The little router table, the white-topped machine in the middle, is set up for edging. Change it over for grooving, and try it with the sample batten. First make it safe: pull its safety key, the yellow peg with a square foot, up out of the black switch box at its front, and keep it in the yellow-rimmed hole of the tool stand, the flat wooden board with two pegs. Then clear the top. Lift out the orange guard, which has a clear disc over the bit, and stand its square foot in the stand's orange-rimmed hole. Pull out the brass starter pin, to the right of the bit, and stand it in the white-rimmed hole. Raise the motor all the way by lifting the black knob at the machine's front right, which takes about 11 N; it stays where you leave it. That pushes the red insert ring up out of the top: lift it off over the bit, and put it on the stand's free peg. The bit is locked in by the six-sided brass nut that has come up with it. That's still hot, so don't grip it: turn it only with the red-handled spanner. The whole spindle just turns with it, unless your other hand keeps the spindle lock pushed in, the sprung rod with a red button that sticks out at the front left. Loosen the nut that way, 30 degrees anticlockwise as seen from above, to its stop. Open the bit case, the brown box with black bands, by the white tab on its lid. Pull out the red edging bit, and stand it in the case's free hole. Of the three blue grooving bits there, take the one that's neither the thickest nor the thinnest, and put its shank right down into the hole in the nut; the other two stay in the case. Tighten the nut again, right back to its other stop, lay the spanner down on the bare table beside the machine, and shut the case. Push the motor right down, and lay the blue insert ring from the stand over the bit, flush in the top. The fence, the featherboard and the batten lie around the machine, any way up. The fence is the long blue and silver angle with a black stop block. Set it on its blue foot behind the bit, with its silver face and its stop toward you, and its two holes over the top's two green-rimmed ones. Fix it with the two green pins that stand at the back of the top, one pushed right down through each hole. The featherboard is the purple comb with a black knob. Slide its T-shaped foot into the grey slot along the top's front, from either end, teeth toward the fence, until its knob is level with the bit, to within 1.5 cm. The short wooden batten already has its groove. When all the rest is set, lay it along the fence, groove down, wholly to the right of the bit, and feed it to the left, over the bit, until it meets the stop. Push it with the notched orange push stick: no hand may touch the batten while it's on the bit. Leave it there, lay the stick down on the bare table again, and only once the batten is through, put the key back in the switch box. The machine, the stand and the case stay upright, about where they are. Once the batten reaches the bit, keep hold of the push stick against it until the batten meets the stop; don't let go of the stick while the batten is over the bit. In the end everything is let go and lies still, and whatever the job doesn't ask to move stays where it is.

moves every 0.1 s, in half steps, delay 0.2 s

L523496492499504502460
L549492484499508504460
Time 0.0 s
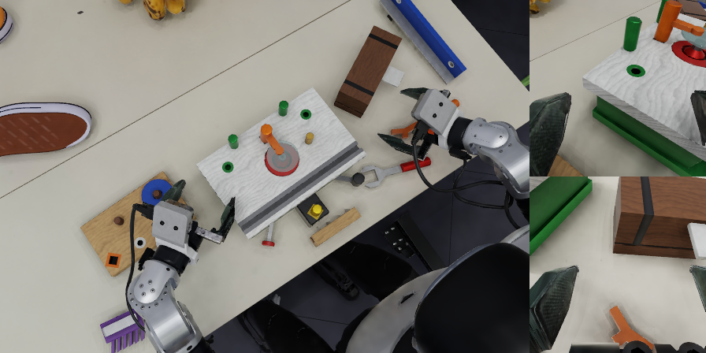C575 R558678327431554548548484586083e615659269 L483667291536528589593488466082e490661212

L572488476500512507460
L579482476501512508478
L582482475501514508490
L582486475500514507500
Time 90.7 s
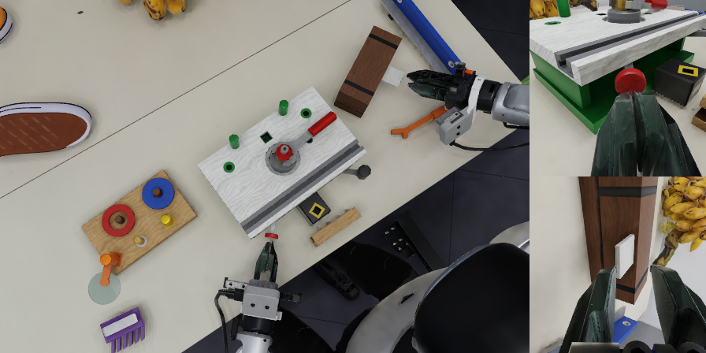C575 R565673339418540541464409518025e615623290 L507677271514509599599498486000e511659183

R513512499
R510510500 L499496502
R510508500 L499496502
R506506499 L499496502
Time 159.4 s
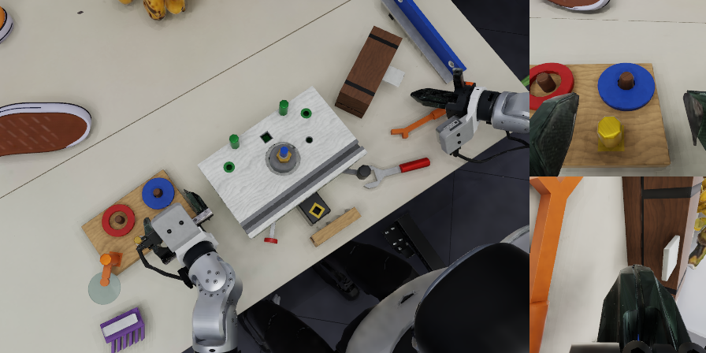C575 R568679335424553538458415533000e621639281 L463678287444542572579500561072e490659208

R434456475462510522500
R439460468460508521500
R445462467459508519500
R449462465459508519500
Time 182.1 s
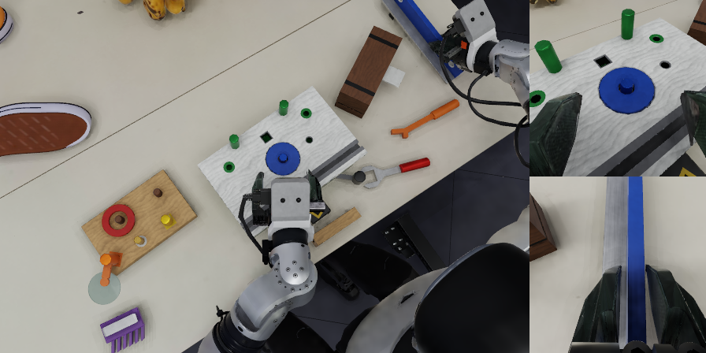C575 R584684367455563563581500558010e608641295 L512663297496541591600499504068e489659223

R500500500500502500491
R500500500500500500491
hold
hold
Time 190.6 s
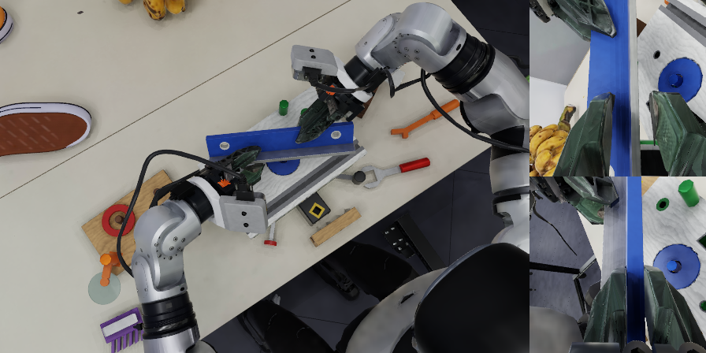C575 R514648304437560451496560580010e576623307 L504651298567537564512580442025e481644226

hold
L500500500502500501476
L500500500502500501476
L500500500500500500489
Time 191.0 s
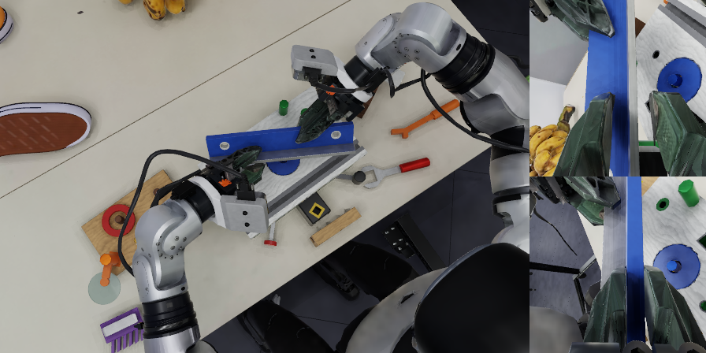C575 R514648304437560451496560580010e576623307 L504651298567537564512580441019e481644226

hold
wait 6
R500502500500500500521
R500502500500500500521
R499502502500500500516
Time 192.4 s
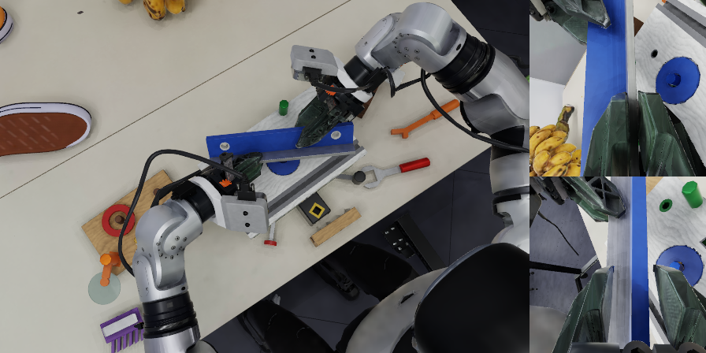C575 R514648304437560451495561579029e576623307 L504652298567538564511580441005e481644226

R515488513
R530474524
R543464543508500503500
R547468551514500505500
R537482541512500504500
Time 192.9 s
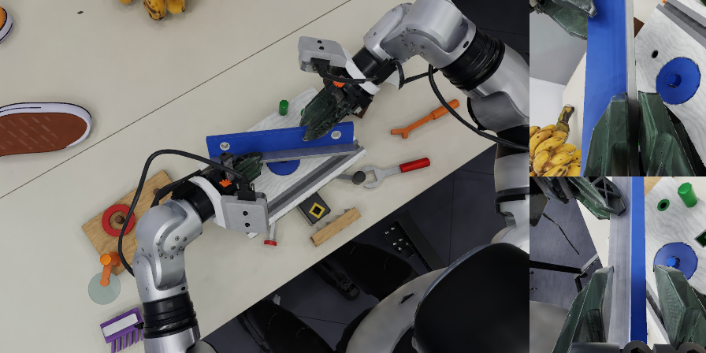C575 R518643307436560451495560580029e578620307 L504651298567537564511580441005e481644226

R528498543519500508500
R524508549527498514500
R527516559535496520500 L503508490488494496497
R525518558536494521500 L506518482476486492497
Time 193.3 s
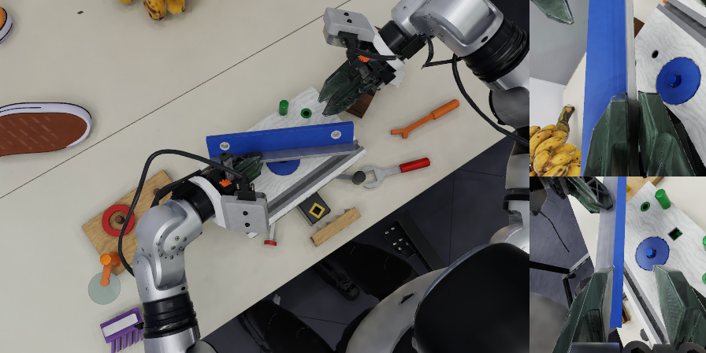C575 R523641315433561458493552585029e583617306 L504651298567537564511580441005e480644225

R523518556537494524500 L510524475465482490496
R522516555538496525500 L514526478462482487497
R521518557540496524500 L511526485462482487497
R521520557540496524500 L507528490462482487497
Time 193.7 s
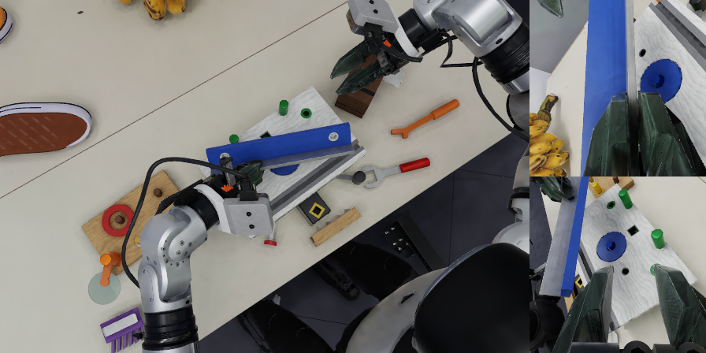C575 R529645325426560469487533594029e589621306 L504654295563543564520571432005e480643222

R518524553538496525500 L503528500462480487497
R520524554538498525500 L499526504461480489497
R510510534527498517500 L496528512461480489497
R504496518516500509500 L497530515461482489497
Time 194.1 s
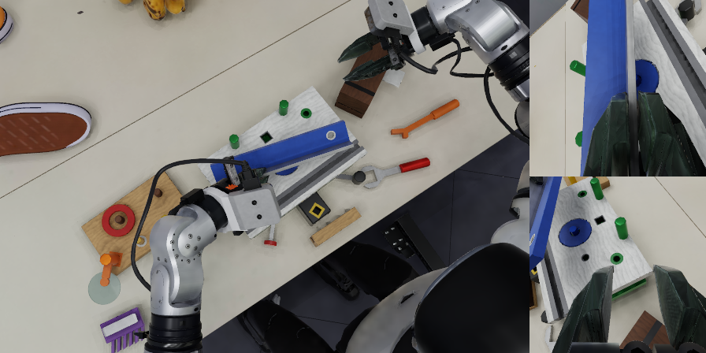C575 R533651334420556479482510598029e594625305 L505658294560552561534552422005e479641221

R499494504 L496528519461482489497
L490528520460480491496
L490530520463480490497
L490528517467482491496
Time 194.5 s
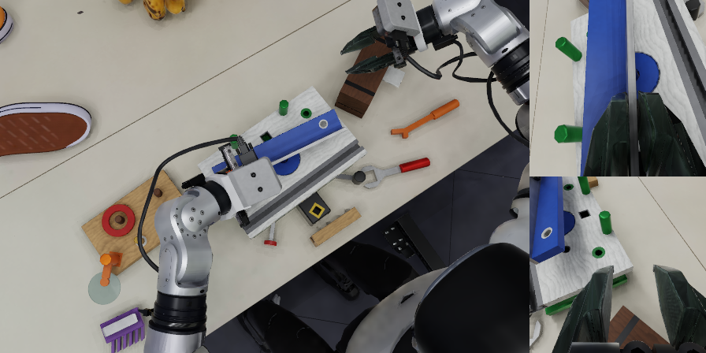C575 R534652337417553484481500598029e595627304 L505661298558561555546531417005e479639227

L492522514473486493497
L494512508482492497497
L494510505484494498496
L495510506484494498496
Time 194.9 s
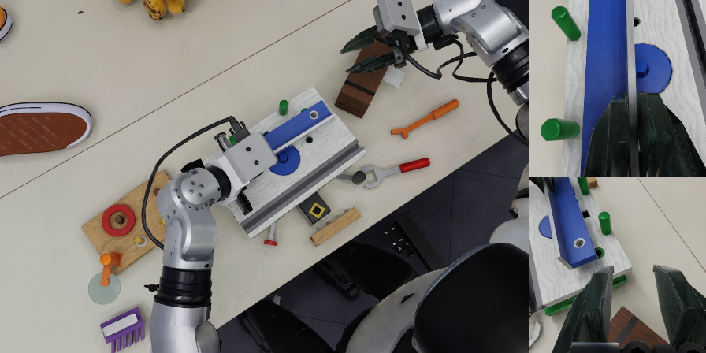C575 R534652337417553484481500598029e595627304 L505665301556567549555514418005e481638234

L497510510484494495497
L496510512484492495497
L494508508487494498497
L495504504492496501497
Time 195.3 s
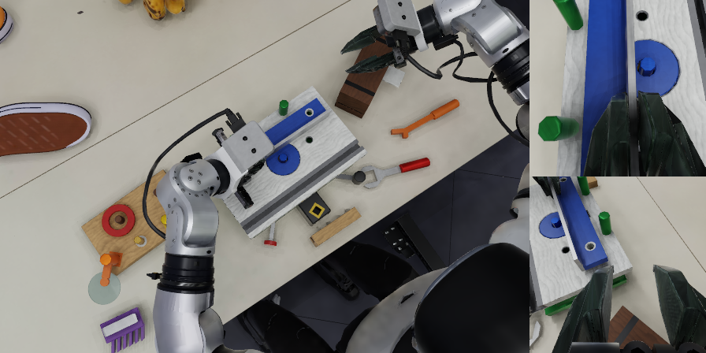C575 R534652337417553484481500598029e595627304 L504667303556570545559505420005e482637238

hold
hold
L502496501
L502496501
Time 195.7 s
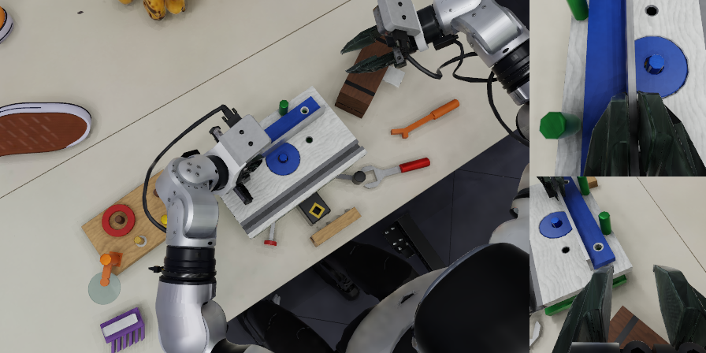C575 R534652337417553484481500598029e595627304 L503668304555571544562500422005e483637240

hold
hold
hold
hold
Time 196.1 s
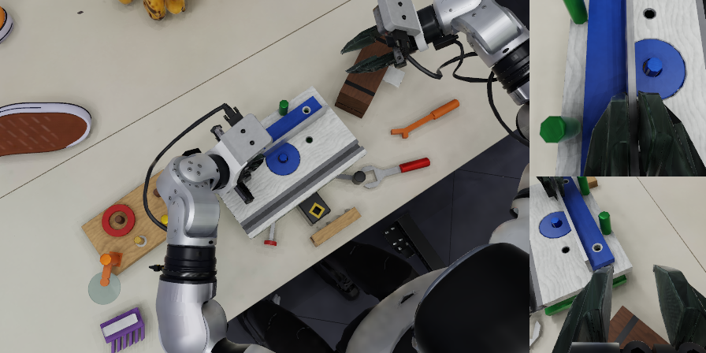C575 R534652337417553484481500598029e595627304 L504667304555571543561500421005e483636240

L500500500501502498497
L502500501504502498497
L502502501
L500504500
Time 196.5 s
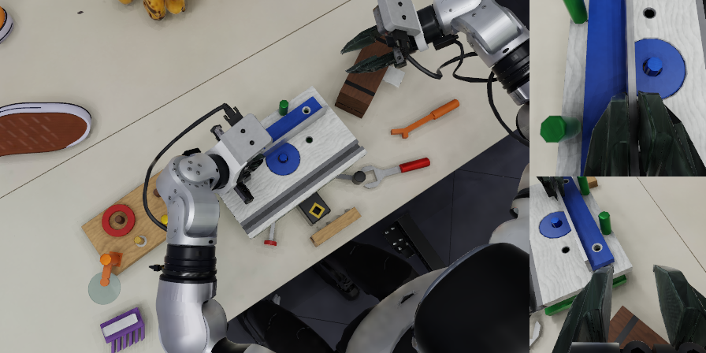C575 R534652337417553484481500598029e595627304 L504667304555571543561500421005e483636240

L500504500
L500504500
L500504500
hold
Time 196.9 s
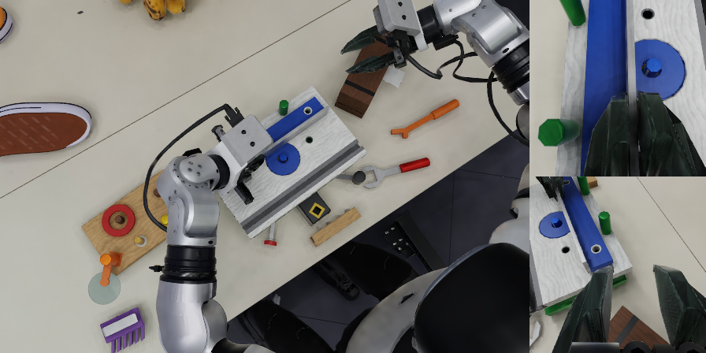C575 R534652337417553484481500598029e595627304 L504668304556571543560501420005e483637240

hold
hold
L501502498500500500515
L501502498500500500515
L500502497498500499511
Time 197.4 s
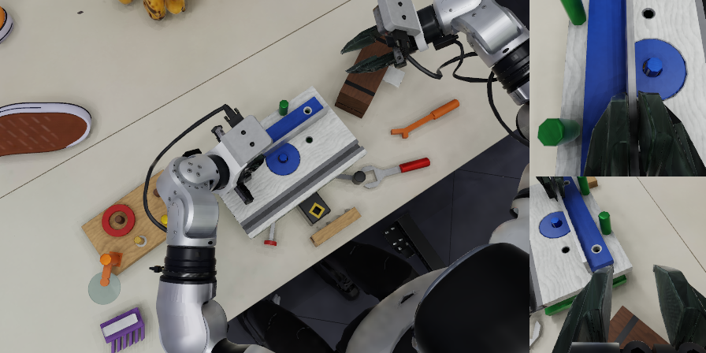C575 R534652337417553484481500598029e595627304 L504668304556570544560501420006e483637240

L497504498
hold
hold
hold
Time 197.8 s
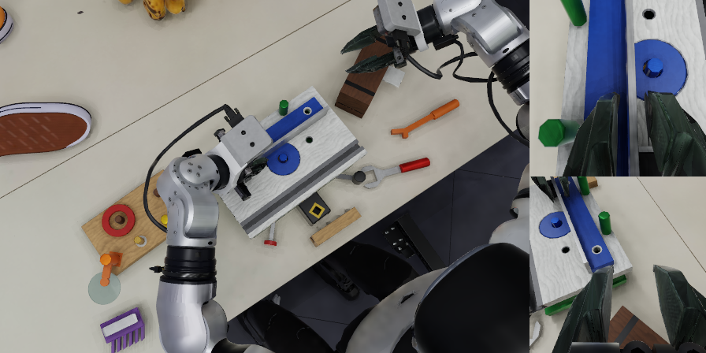C575 R534652337417553484481500598029e595627304 L504668304556570544561501420019e483637240

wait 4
L489476492
L477452481
L467440481503484500519
L469440485508470496519
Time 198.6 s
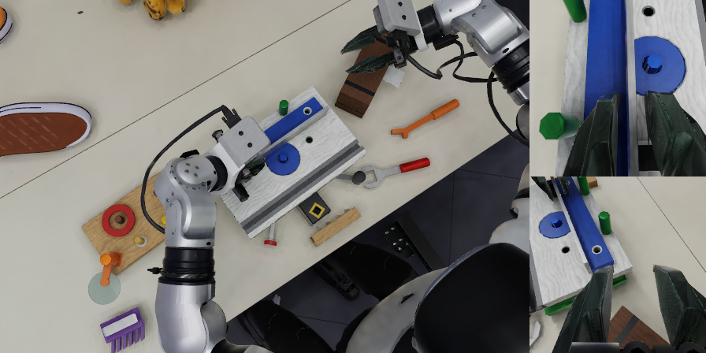C575 R534652337417553484481500598029e595627304 L502667303556571543561501421019e482636239

L476456495509460494510
L483472500507456493500
L489482505507456493500
L488484506506454495500
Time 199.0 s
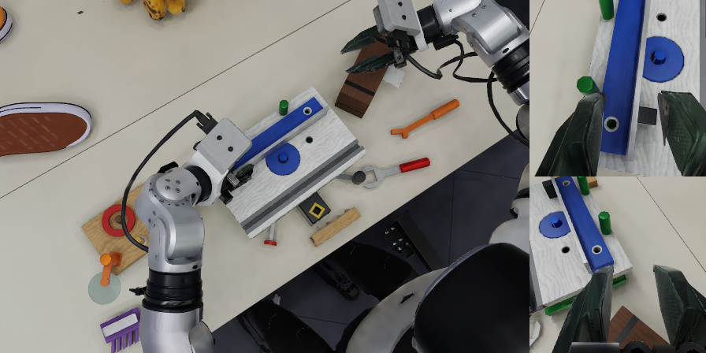C575 R534652337417553484481500598029e595627304 L496659301546568557576502435037e479634233

L486486505508454496500
L486488505508454496500
L486490505508454496500
L486488505508454496500
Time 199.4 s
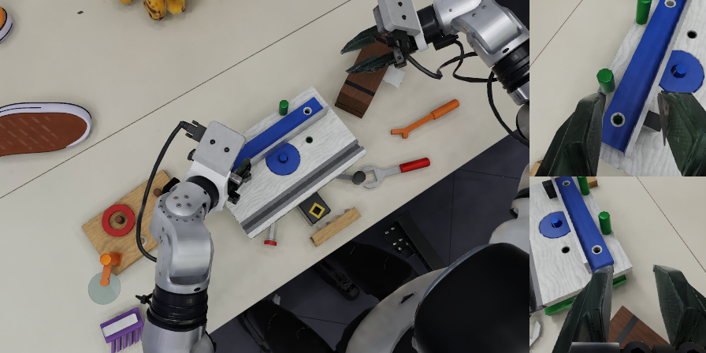C575 R534652337417553484481500598029e595627304 L494658302532566568590502456037e480637231

L487502511505460496500
L489514519504466498500
L491524523502480501500
L496526519500492500500
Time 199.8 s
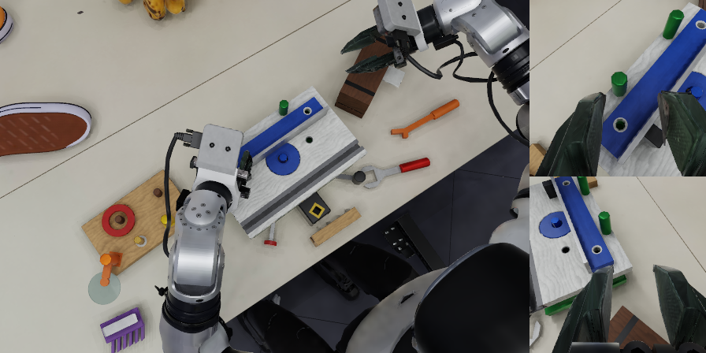C575 R534652337417553484481500598029e595627304 L493658304515562577598500481037e483644234

L494526518
L498520513
L500516510
L503516510e495494494
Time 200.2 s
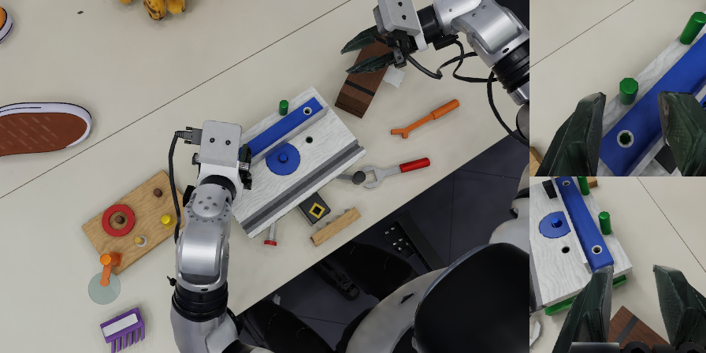C575 R534652337417553484481500598029e595627304 L492661308511562578599499487037e485647236

L502516511e495494494
L509516511
L508512513
L506508512
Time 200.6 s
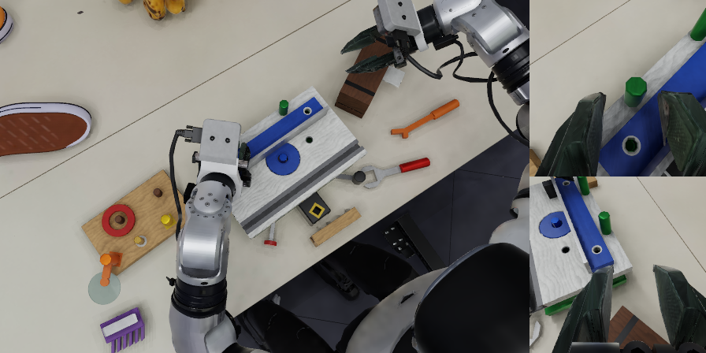C575 R534652337417553484481500598029e595627304 L491665309510562578599500488037e485647236

L504504508
L501502506
hold
hold
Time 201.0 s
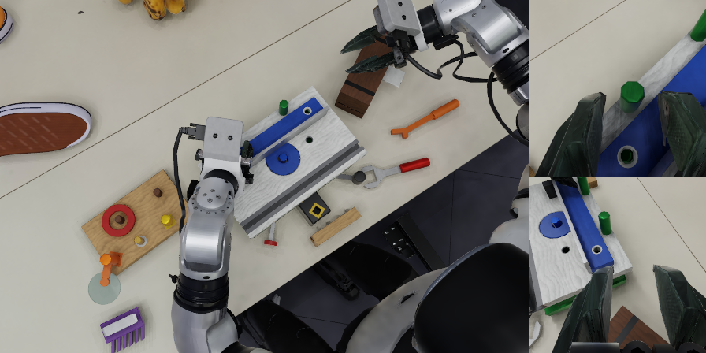C575 R534652337417553484481500598029e595627304 L492666311511562578599499487037e485647236

hold
L502496501
hold
L502496501
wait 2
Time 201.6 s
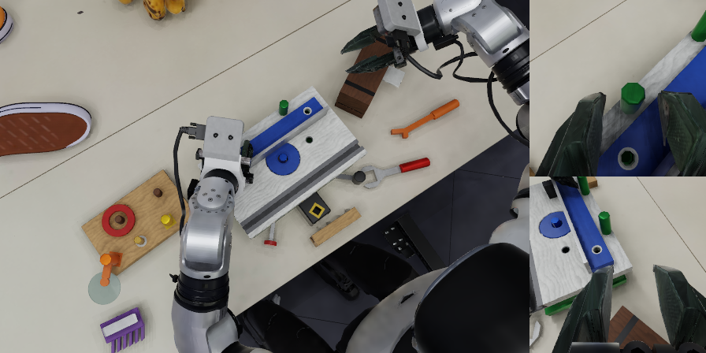C575 R534652337417553484481500598029e595627304 L492666311510562578599500487037e485647236

hold
hold
L500500500500500500464
L500500500500500500464
L500500500500500500478
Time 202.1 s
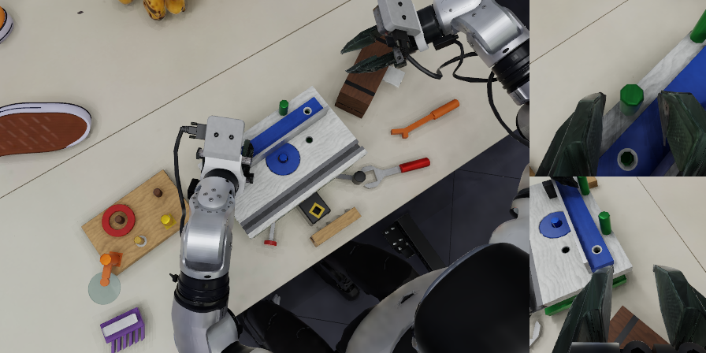C575 R534652337417553484481500598029e595627304 L492666311510562578599500487030e485647237

L500500500500500500487
L500500500500500500487
L500500500500500500487
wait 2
L499492502
L499484504
L498478503
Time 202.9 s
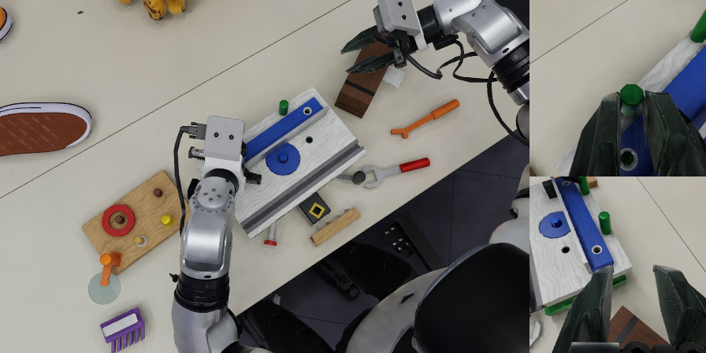C575 R534652337417553484481500598029e595627304 L492666311510562578599500487015e485647237

L499476502
L499470502
L497468500
L497458500
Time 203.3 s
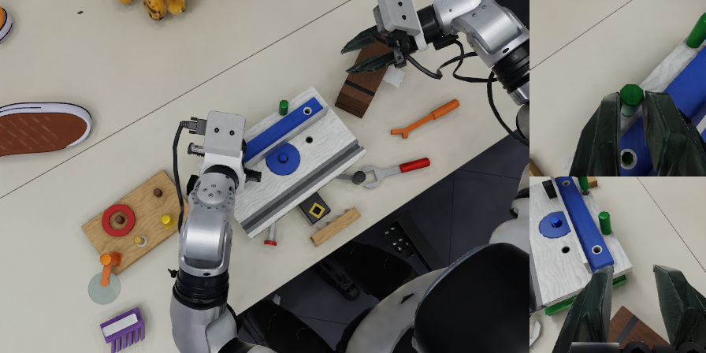C575 R534652337417553484481500598029e595627304 L492662311510563577599501486015e485645239

L500450500
L497460480e486470492
L495474466e480478473
L495484459
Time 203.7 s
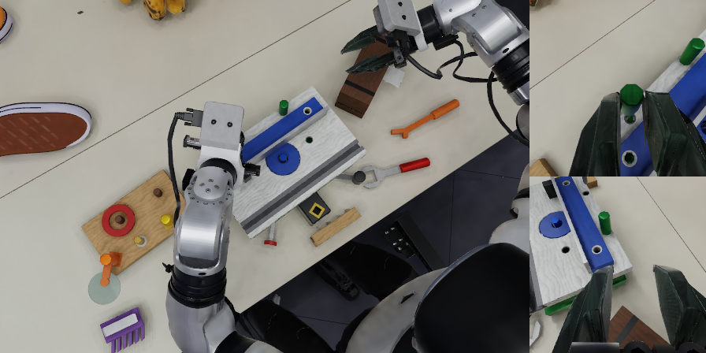C575 R534652337417553484481500598029e595627304 L492655311509562578599502487015e484641240

L508488469
L502500474
L498508479e486492468
L500512483e487490466
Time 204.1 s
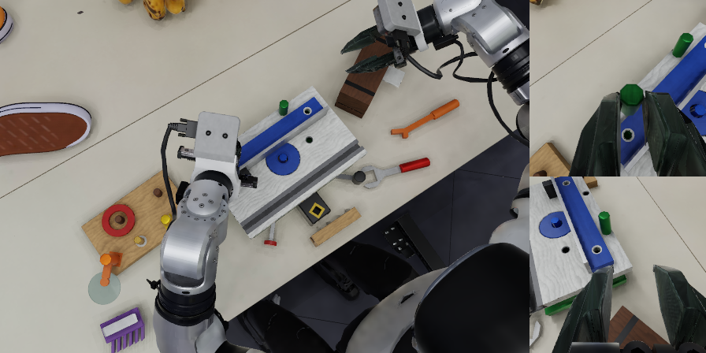C575 R534652337417553484481500598029e595627304 L491652306510562578599502486015e482639236

L505514486
L507516487499502494490
L499514487
L498510489
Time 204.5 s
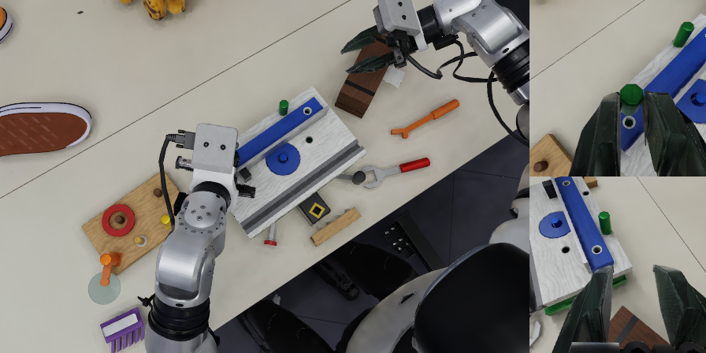C575 R534652337417553484481500598029e595627304 L490653303509562578599502487015e480638231

L499504494
Le495492489
Le495492489
hold
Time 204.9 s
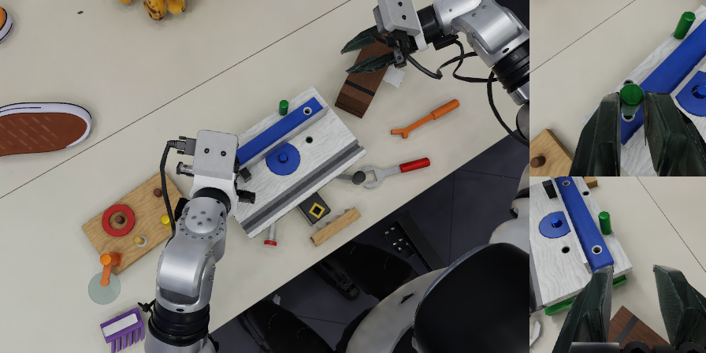C575 R534652337417553484481500598029e595627304 L490655302510562578599502486015e479638230

hold
hold
hold
hold
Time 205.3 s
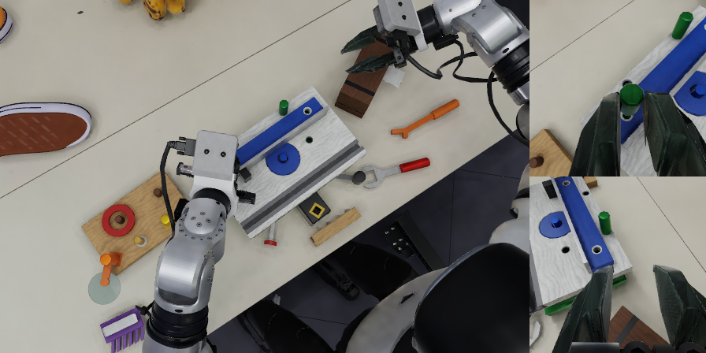C575 R534652337417553484481500598029e595627304 L491655301510562578599501486015e479638229

hold
hold
hold
hold
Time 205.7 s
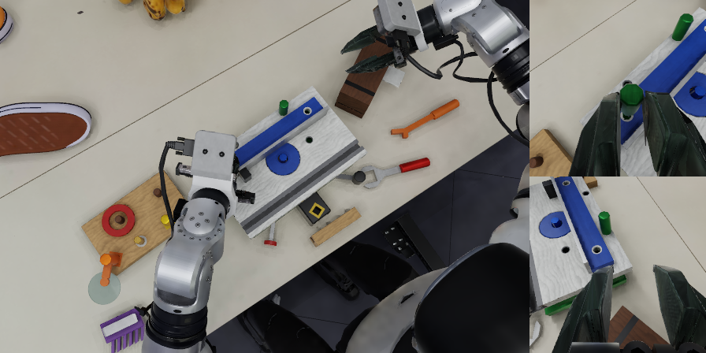C575 R534652337417553484481500598029e595627304 L490655301510562578599500486015e479638229

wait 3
L501506498
L502512497
L504514498
L503512500
L502512501
L499512502
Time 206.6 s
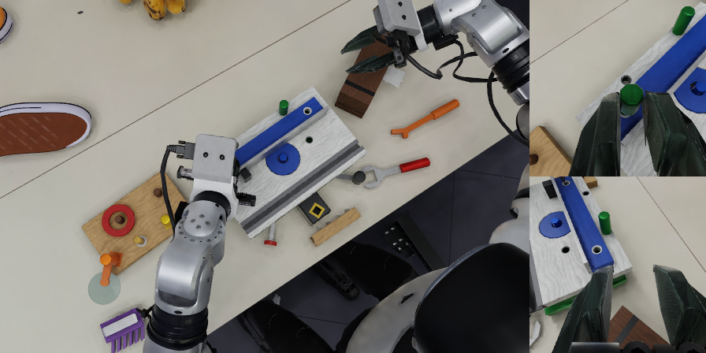C575 R534652337417553484481500598029e595627304 L491657301511562577599499487015e479639228

L499514502
L500516503
L500510503
L500510503
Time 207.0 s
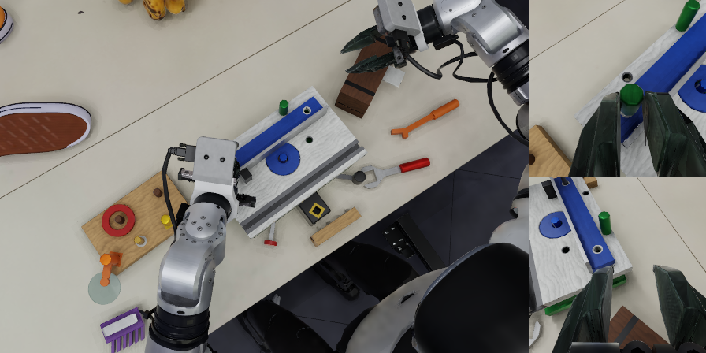C575 R534652337417553484481500598029e595627304 L491659301511562578599499487015e479640227

L499512504
L500510503
L500504503
L502502501
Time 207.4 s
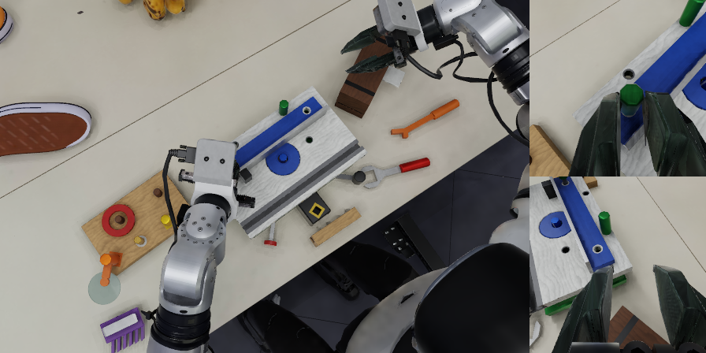C575 R534652337417553484481500598029e595627304 L490661301510562578599499487015e480641226

hold
hold
L502506501
L500512500
L500514500
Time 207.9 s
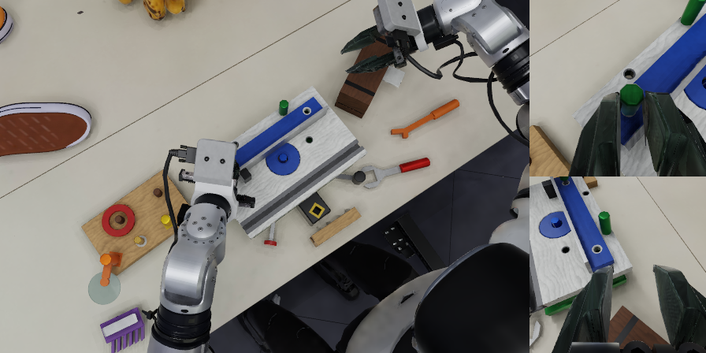C575 R534652337417553484481500598029e595627304 L490662301510562578599500487015e480641226

L500508500
hold
hold
hold
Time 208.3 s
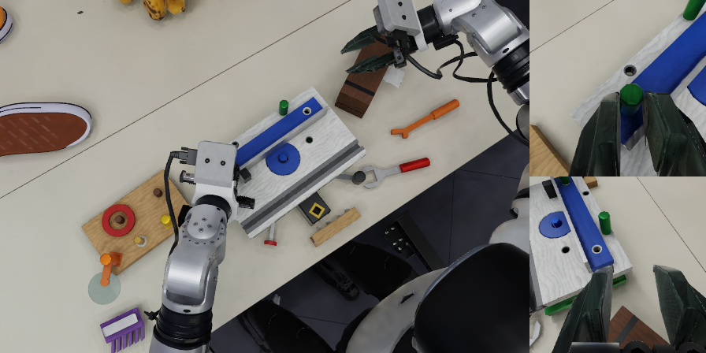C575 R534652337417553484481500598029e595627304 L490664301510562578599500487015e480642226

L500502500500500500514
L500502500498498499514
L500500500498498499511
hold
hold
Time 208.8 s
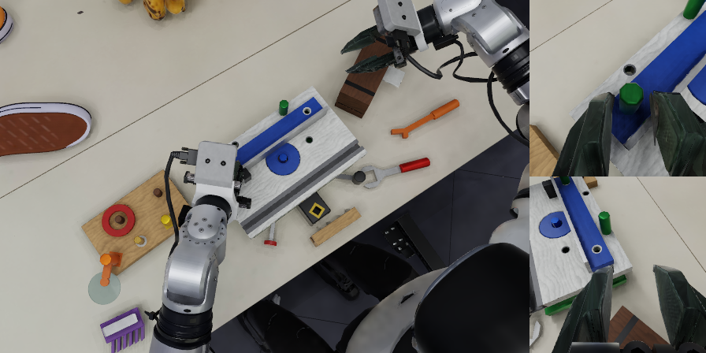C575 R534652337417553484481500598029e595627304 L490664301510562578599500487027e480642226

hold
hold
hold
hold
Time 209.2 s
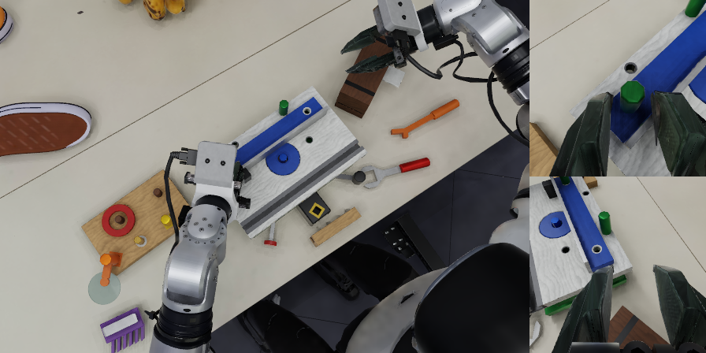C575 R534652337417553484481500598029e595627304 L490664301510563577599500487028e480642226

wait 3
R483504485500510497507 L498482486
R466508473499520494507 L496462472
R448508452497524493500 L484458451499498502540
R443508449499526492500 L472464440497494500540
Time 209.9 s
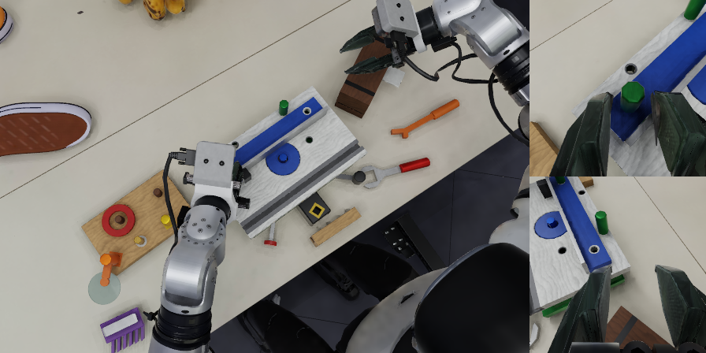C575 R533653337417554488485499599034e596627304 L490662300510563577599499488028e480642225

R454508454499522492500 L471476444498494499540
R458510460499522492500 L466500448497490498522
R454506462500524493500 L456520448494488498509
R452506458497522493500 L446524451496484499500
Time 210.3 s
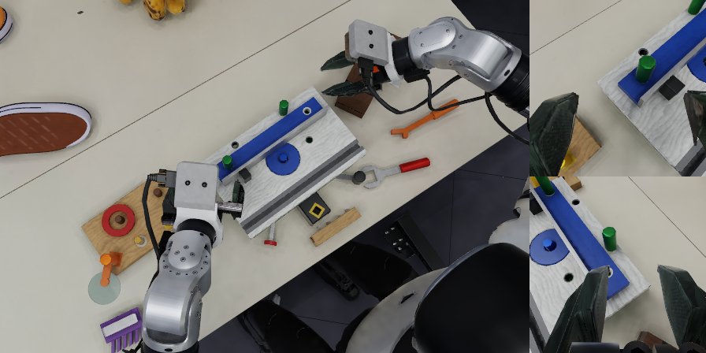C575 R524655330419559501501500600036e597626303 L484657291506564577600500492076e478637217

R461514472499516494500 L441522452496482502500
R471520486500508497500 L439524451498482503500
R475522497 L441522452498482503500
R476524500 L442522448496482502500
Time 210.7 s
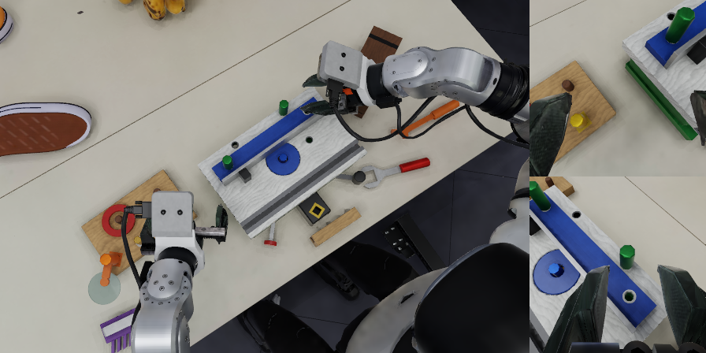C575 R516657324422562511513499599036e593628305 L475662280500567574600497503082e480637207

R478526504 L439518444496482502500
R483524510 L443520442495482504500
R483524507 L447516440496482505500
R480524508 L453514436496482505500
